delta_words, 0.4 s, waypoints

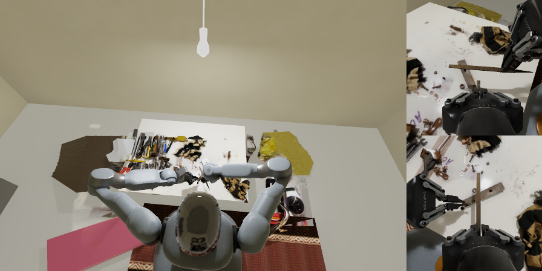R 38 1283 498, -7 98 16, 92 1 39, 10. L -19 1314 531, 58 77 28, 44 -1 -90, 5. Camera 1376, 1 83 56, 100 -1 0

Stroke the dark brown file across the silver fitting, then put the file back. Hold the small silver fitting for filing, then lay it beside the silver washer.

R right 58 down 22 away 21 tipnear 2 cw 21 tipright 1 close 10 L left 69 down 2 near 14 tipnear 7 ccw 9 tipleft 12 close 5
